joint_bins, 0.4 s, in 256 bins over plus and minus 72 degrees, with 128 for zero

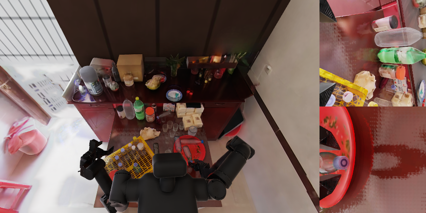R joints 75 -133 0 -130 85 36 42, 296 -255 58, 53 15 -84, -27 96 0, 46. L joints 3 9 47 -129 -31 46 -91, 375 446 253, 75 -31 -59, -39 -92 -1, 103. Camera -125 36 1368, 62 0 -78, 0 -100 0

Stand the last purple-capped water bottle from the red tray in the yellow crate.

135 126 122 135 125 128 126 42 128 128 128 128 128 128 128 255
